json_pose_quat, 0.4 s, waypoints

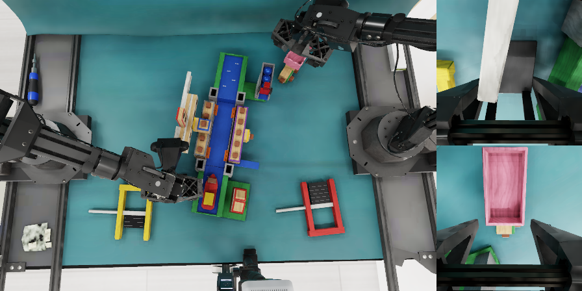R 238 -220 105, 21 -14 -97, -56 -83 0, 62. L -129 121 26, -1 0 -100, 2 -100 0, 51. Camera -164 7 800, 21 0 -98, -2 -100 0
{"right": {"position": [0.238, -0.220, 0.105], "rotation": [0.036, 0.948, -0.290, 0.123], "gripper": 0.062}, "left": {"position": [-0.129, 0.121, 0.026], "rotation": [0.002, -1.000, -0.009, 0.006], "gripper": 0.051}}

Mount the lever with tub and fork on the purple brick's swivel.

{"right": {"position": [0.248, -0.227, 0.061], "rotation": [0.037, 0.949, -0.289, 0.123]}, "left": {"gripper": 0.036}}
